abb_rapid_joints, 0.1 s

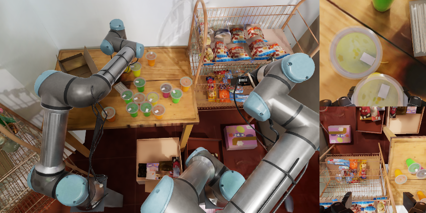R joints 45 -127 111 -95 -70 -41, 371 -385 408, 47 1 -88, -1 100 1, 88. L joints 70 -42 59 -107 -90 -55, 789 182 70, 0 0 -100, -58 81 0, 75. Camera -91 -28 1066, 48 -1 -88, -2 -100 0
T_ROB_R: MoveAbsJ [45.3,-127.0,111.3,-94.7,-70.4,-41.3], vmax, fine, tool0;
T_ROB_R: g_MoveTo 87.6;
T_ROB_L: MoveAbsJ [69.7,-42.0,58.9,-106.9,-90.1,-55.5], vmax, fine, tool0;
T_ROB_L: g_MoveTo 74.8;

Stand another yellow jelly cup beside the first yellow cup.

T_ROB_L: MoveAbsJ [69.6,-42.5,58.1,-105.6,-90.1,-55.1], vmax, fine, tool0;
T_ROB_L: g_MoveTo 87.6;
